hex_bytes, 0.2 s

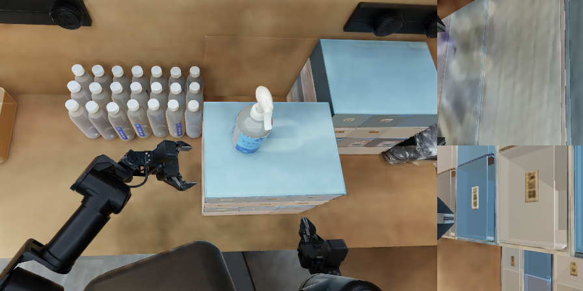R 313 829 80, -4 50 86, 100 -1 5, 0. L -8 828 250, 85 50 14, 16 1 -99, 105. Camera 944, 7 93 36, 100 -7 0

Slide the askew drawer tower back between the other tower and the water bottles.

800800800800800800FFF7649B47009A67F4702378
